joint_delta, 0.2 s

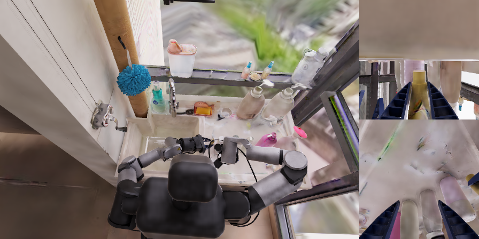R joints -94 -84 90 -138 -71 79 -144, 327 -277 100, 26 -20 -94, 71 71 4, 66. L joints -45 22 -50 -84 -104 -26 127, 419 -183 52, 29 -88 -37, 94 33 -5, 28. Camera -90 11 1187, 51 2 -86, 6 -100 2

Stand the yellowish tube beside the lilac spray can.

R500500500500500500500501 L503500501502507502507480
